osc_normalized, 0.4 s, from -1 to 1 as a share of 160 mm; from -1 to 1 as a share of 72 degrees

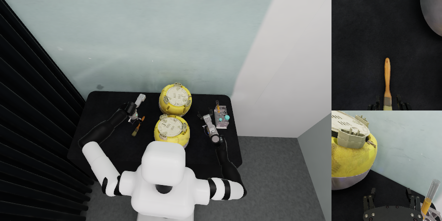R 603 -257 129, 97 25 -6, 26 -89 37, 72. L 516 224 64, 17 -6 -98, -36 -93 -1, 41. Camera -179 -13 1346, 53 2 -85, 4 -100 0

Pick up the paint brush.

[0.000, 0.000, 0.000, 0.000, 0.000, 0.000, -1.00, 0.033, -0.009, -0.276, 0.000, 0.002, -0.001, -0.11]
